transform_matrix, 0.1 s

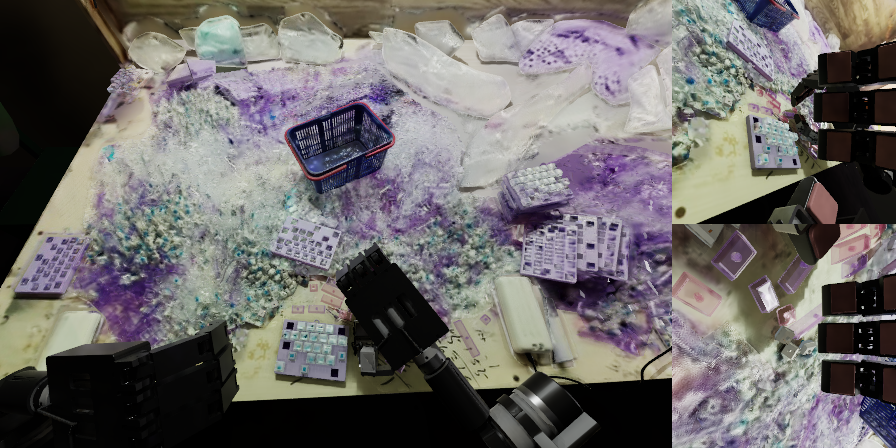R 399 -67 32, 22 81 -54, 97 -21 9, 35, tips -23 92 160, -33 126 155, -39 148 132, -36 166 105. L 238 158 150, -54 -73 -42, -64 68 -35, 31, tips -19 -100 155, -32 -131 149, -39 -149 123, -38 -168 97. Camera 215 1 619, 53 -3 -85, -3 -100 2
right matrix: 0.039 0.974 0.223 0.399 0.545 -0.208 0.812 -0.067 0.837 0.090 -0.539 0.032; gripper: 0.035; thumb: -0.023 0.092 0.160; index: -0.033 0.126 0.155; middle: -0.039 0.148 0.132; ring: -0.036 0.166 0.105
left matrix: -0.543 -0.642 -0.542 0.238 -0.084 0.683 -0.726 0.158 0.836 -0.348 -0.425 0.150; gripper: 0.031; thumb: -0.019 -0.100 0.155; index: -0.032 -0.131 0.149; middle: -0.039 -0.149 0.123; ring: -0.038 -0.168 0.097

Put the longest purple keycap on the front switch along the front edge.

right matrix: 0.038 0.974 0.223 0.399 0.545 -0.207 0.812 -0.068 0.837 0.091 -0.539 0.030; gripper: 0.034; thumb: -0.024 0.092 0.160; index: -0.033 0.127 0.155; ring: -0.036 0.167 0.106
left matrix: -0.542 -0.642 -0.542 0.238 -0.084 0.683 -0.726 0.158 0.836 -0.348 -0.424 0.150; gripper: 0.030; thumb: -0.020 -0.100 0.156; middle: -0.039 -0.148 0.123; ring: -0.038 -0.167 0.097
